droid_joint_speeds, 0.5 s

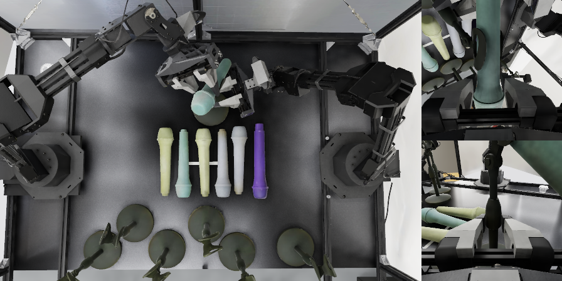R joints -48 34 29 -69 -78 26, 185 -25 121, -34 94 1, 94 34 0, 24. L joints 38 22 -20 -50 84 -43, 170 -17 266, -56 -53 -64, 10 -81 58, 38. Camera 4 -14 927, 8 -1 -100, 0 -100 1

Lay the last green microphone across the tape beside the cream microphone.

[0.01, 0.00, 0.00, 0.01, 0.00, -0.01, 1.00, -0.09, -0.28, 0.22, 0.02, -0.02, -0.11, 1.00]
